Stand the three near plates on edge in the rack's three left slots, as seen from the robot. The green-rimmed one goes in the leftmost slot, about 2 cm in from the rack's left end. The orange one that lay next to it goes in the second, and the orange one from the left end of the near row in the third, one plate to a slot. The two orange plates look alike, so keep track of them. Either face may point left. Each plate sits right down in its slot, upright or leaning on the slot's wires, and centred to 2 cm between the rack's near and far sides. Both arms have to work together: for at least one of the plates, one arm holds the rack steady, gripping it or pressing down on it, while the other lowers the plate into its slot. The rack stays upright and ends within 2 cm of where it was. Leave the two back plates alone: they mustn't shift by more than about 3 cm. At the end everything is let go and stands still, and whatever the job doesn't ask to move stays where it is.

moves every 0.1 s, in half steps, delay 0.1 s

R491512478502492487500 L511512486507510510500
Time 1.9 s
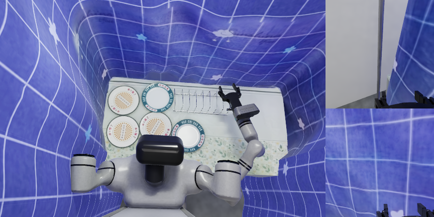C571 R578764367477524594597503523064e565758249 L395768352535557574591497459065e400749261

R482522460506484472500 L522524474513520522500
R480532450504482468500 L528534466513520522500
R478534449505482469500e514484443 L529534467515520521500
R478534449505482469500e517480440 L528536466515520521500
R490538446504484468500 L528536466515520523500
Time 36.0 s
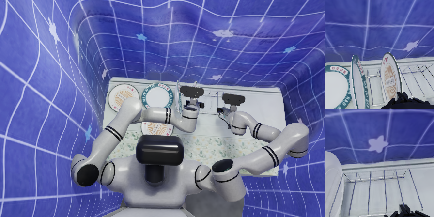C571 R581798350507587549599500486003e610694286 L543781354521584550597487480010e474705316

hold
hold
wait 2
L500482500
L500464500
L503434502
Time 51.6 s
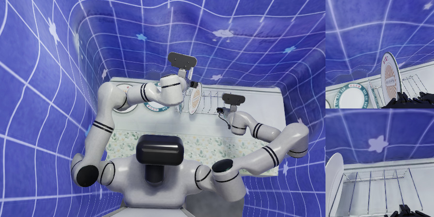C571 R581798350507587549599500486003e610694286 L530730357526585545594488468003e463688322

L511498496494488498498
L510500497492484497498
L511502496492484497498
L511500496492486497498
L507500498494490498498
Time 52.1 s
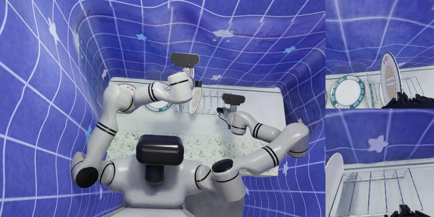C571 R581798350507587549599500486003e610694286 L533731356523588542597483482003e469685319

L504498498
hold
hold
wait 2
L499530502
L499560502
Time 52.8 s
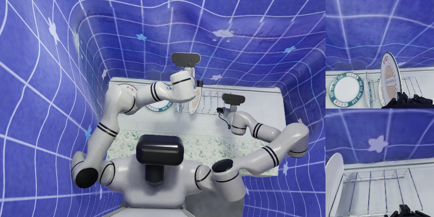C571 R581798350507587549599500486003e610694286 L534732356523588542597482484003e470687318

L496562499
L497560500
L499566502
L497560500
L498560499
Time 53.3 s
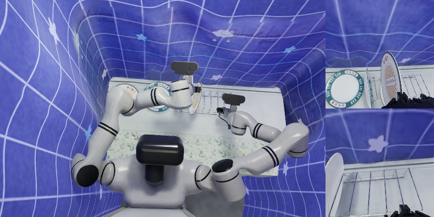C571 R581798350507587549599500486003e610694286 L533746356523588542597483484003e468696320

L499568502
L497562498
L497558500
L499566502499502502498
L497560498
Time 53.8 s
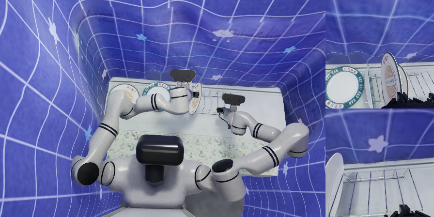C571 R581798350507587549599500486003e610694286 L534761356523588542597483484003e466706320

L498558499
L499566502
L497560498
L500542497e490506503
L500532500e491496506
